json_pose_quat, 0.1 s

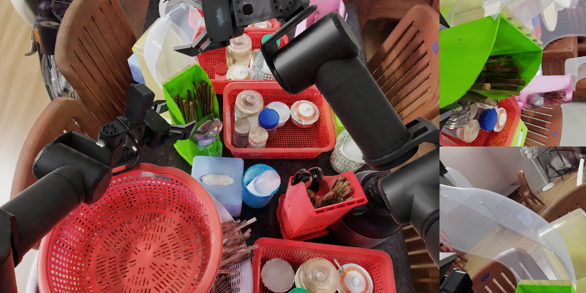R 629 -32 448, 45 80 -40, -67 2 -74, 70. L 615 -16 189, 43 -81 -41, -88 -47 0, 79. Camera 142 35 880, 46 -14 -88, -30 -95 0
{"right": {"position": [0.629, -0.032, 0.448], "rotation": [0.549, -0.701, 0.455, 0.032], "gripper": 0.070}, "left": {"position": [0.615, -0.016, 0.189], "rotation": [0.281, 0.720, -0.432, 0.464], "gripper": 0.079}}

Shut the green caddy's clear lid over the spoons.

{"right": {"position": [0.580, -0.051, 0.425], "rotation": [0.547, -0.726, 0.415, 0.039]}, "left": {"gripper": 0.070}}
